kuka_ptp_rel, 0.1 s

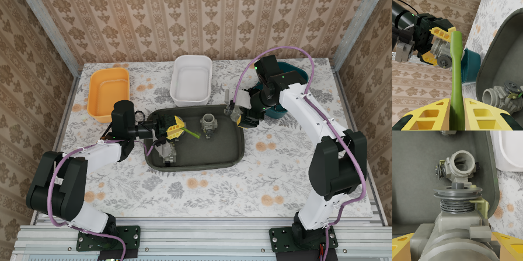R joints 13 100 88 -57 -24 -66, 364 -126 176, 19 48 -86, 98 -9 17, 59. L joints -18 88 39 29 63 93, 309 70 185, 18 -97 -15, -29 10 -95, 12. Camera -154 -19 956, 50 4 -86, 1 -100 -5

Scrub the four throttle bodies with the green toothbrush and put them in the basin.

R: PTP_REL {A1 0.95, A2 0.28, A3 -1.02, A4 0.64, A5 -1.53, A6 -5.08}
R: GRIP(17.9)
L: PTP_REL {A1 -0.24, A2 0.11, A3 0.36, A4 -0.49, A5 -0.23, A6 -0.33}
L: GRIP(0.0)
